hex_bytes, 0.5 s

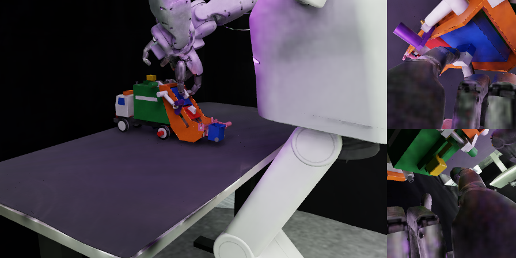R -123 101 1213, -25 86 -44, 85 -2 -53, 44, tips -43 -68 202, -39 -120 200, -18 -75 99, 1 -78 91, 19 -87 80. L -27 188 1120, -30 94 18, 53 1 85, 10, tips -39 86 193, -38 104 193, -17 75 101, 3 76 93, 21 82 84. Camera 338, 0 26 97, 100 0 0

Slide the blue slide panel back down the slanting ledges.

7F07F88608008008007FB800800800800800800800800800800800800800800800800800800800800800FFF800800800800800800800800800800800800800800800
